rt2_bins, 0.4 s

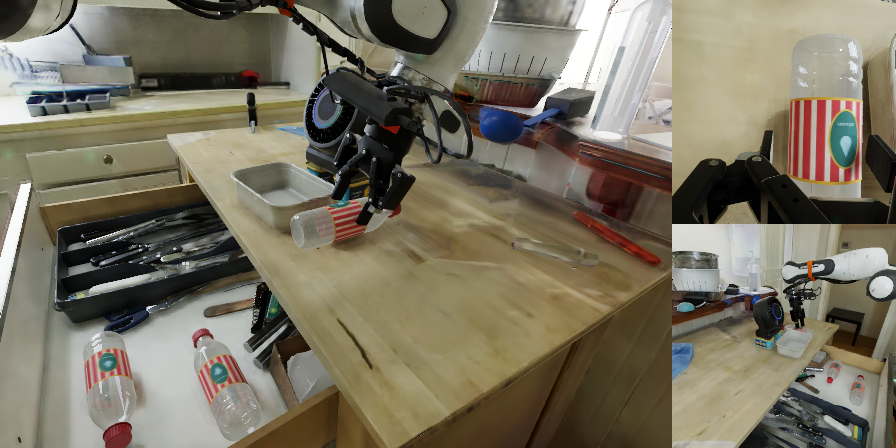R 598 -287 56, -33 25 -91, 23 96 18, 69. Camera 192 -631 312, 65 59 -47, 69 -72 4

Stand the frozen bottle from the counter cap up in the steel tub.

0 128 131 116 128 131 129 51
